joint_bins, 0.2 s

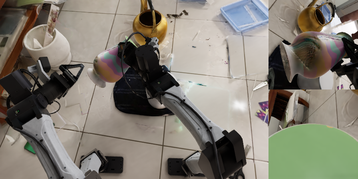R joints 33 89 73 -4 0 64, 417 66 293, 80 50 -33, -1 -53 -85, 90. L joints 37 67 77 -58 56 -17, 292 246 337, 80 -43 -41, 6 -62 78, 97. Camera 0 -11 861, 40 8 -91, 3 -100 -7

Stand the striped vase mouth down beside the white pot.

137 132 131 123 154 114 129 128 140 149 105 109 158 255
